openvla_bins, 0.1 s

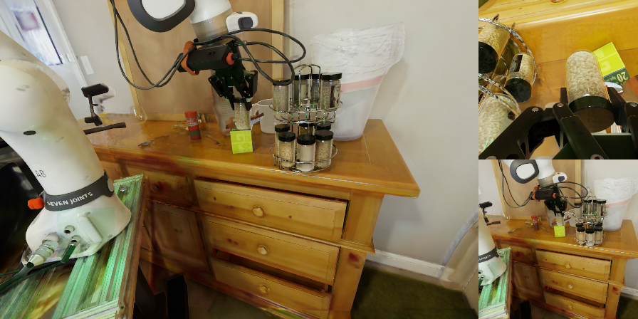R 6 -150 560, 29 68 67, -82 -18 54, 44. Camera 300, -10 -88 -46

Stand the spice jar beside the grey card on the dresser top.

128 136 135 128 129 129 11
